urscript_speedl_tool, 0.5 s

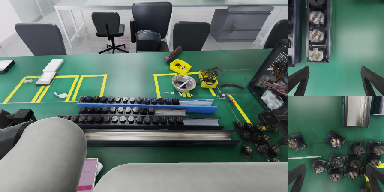R 492 505 283, -18 98 1, 0 -1 100, 89. L -452 518 293, 45 89 0, 1 0 -100, 76. Base. Camera 670, 0 72 70, 100 0 0

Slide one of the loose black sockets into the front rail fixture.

speedl(in_tool([0.000, 0.000, 0.000, 0.00, 0.00, 0.00]), a=5) # right
rq_move(3) # right
speedl(in_tool([0.000, 0.000, 0.000, 0.00, 0.00, 0.00]), a=5) # left
rq_move(39) # left
set_base([0.049, 0.007, -0.002])
